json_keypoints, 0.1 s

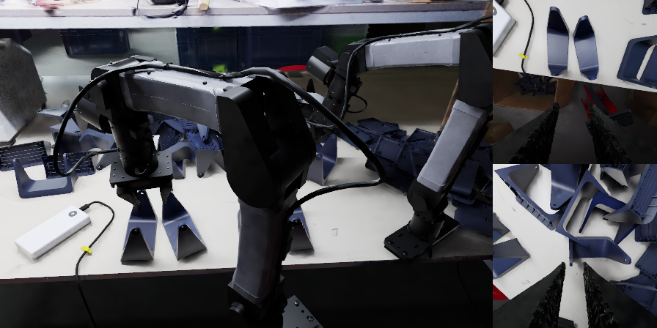R 312 -174 149, 28 6 -96, 42 -90 7, 29. L 260 308 192, 12 -7 -99, -37 -93 2, 46. Camera -252 432 616, 69 -46 -57, -55 -83 0
{"right": {"points": [277.9, -181.1, 264.3, 301.5, -151.7, 147.8, 322.0, -195.6, 151.0]}, "left": {"points": [245.5, 315.9, 310.6, 247.6, 277.0, 192.4, 271.9, 338.2, 191.1]}}

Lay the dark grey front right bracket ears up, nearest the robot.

{"right": {"points": [277.9, -181.1, 264.3, 301.6, -151.9, 147.8, 321.9, -195.3, 151.0]}, "left": {"points": [218.6, 371.0, 328.7, 253.7, 335.6, 214.7, 263.5, 400.9, 216.6]}}
